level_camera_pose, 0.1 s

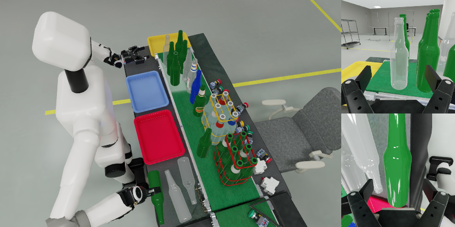R -93 1125 260, 36 90 25, -90 41 -18, 88. L -152 987 1128, 91 1 41, 41 0 -91, 88. Camera 1215, 0 84 55, 100 0 0
R477781315536590525410541482088 L462747532591501541541500409088

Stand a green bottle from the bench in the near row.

R477782315536590525411541482088 L462746532591501541541501409088
